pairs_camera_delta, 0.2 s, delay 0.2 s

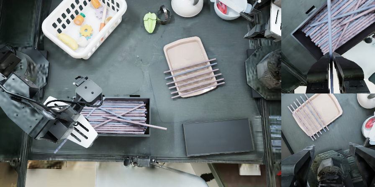R 289 -182 602, -31 10 95, 28 -94 19, 62. L -164 81 639, 11 9 99, 80 59 -14, 2. Camera 838, -3 -21 -98

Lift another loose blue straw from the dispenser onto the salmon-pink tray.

R: position x=+0 y=+0 z=+0 rotation rx=+0.0 ry=+0.1 rz=+0.1 | L: position x=+35 y=-26 z=+5 rotation rx=+0.8 ry=+1.9 rz=+3.9 grip=-2
